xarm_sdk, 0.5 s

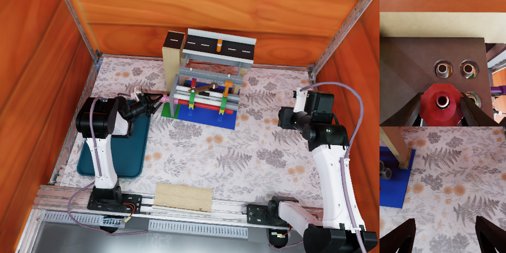R 309 -306 253, 69 0 -73, 0 -100 0, 59. L 437 179 103, 59 -81 0, 1 1 100, 34. Camera -135 19 940, 47 2 -88, 8 -100 2
right.set_servo_cartesian([308.5, -305.5, 253.4, -179.9, -43.4, 0.2])
right.set_gripper_position(549)
left.set_servo_cartesian([437.5, 178.8, 103.1, 90.0, 0.5, 36.0])
left.set_gripper_position(316)

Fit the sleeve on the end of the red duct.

right.set_servo_cartesian([308.7, -305.6, 253.5, -179.9, -43.4, 0.2])
right.set_gripper_position(559)
left.set_servo_cartesian([437.2, 178.8, 102.0, 90.4, 1.1, 36.0])
left.set_gripper_position(603)
